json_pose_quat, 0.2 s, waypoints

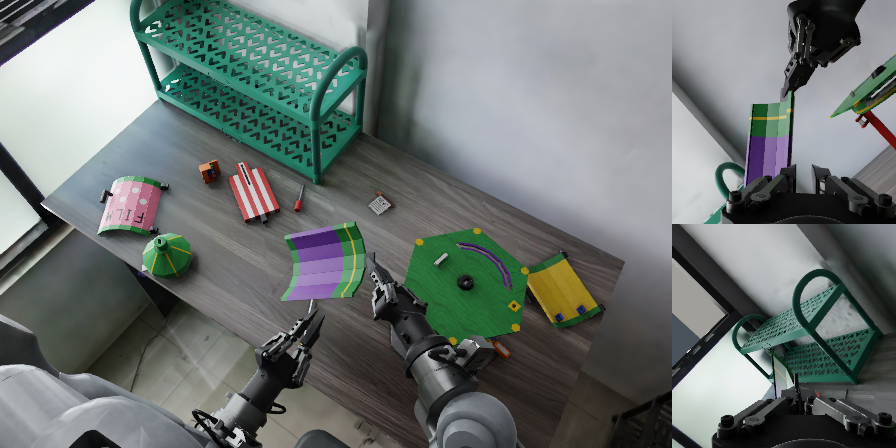R 425 221 299, 53 82 -21, 55 -52 -65, 4. L 326 261 221, 100 -4 7, 2 -73 -68, 17. Camera 62 53 1073, 43 28 -86, 54 -84 0
{"right": {"position": [0.425, 0.221, 0.299], "rotation": [0.479, -0.770, -0.103, -0.410], "gripper": 0.004}, "left": {"position": [0.326, 0.261, 0.221], "rotation": [0.252, -0.629, 0.262, -0.687], "gripper": 0.017}}

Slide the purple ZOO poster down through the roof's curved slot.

{"right": {"position": [0.432, 0.214, 0.326], "rotation": [0.471, -0.773, -0.122, -0.407], "gripper": 0.000}, "left": {"position": [0.342, 0.237, 0.226], "rotation": [0.210, -0.657, 0.244, -0.682]}}
